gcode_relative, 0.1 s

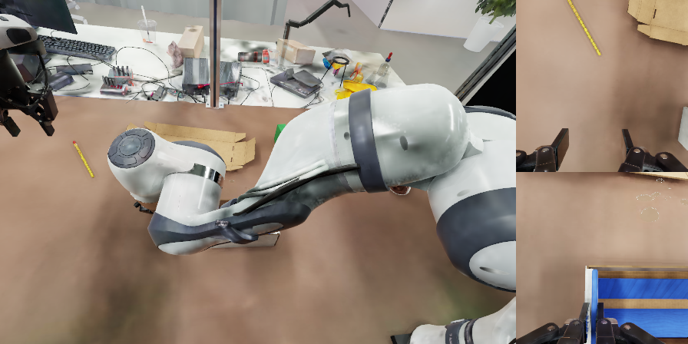R 367 117 95, 25 -3 -97, 1 -100 3, 11. L 455 390 299, 0 0 -100, 7 -100 0, 59. Camera 3 2 717, 63 -16 -76, -9 -99 13

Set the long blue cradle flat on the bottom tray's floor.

T1 G91 G1 X0.0 Y0.0 Z0.0 A0.0 B0.0 C0.0 S21.9
T2 G91 G1 X0.0 Y0.0 Z0.0 A0.0 B0.0 C0.0 S59.9
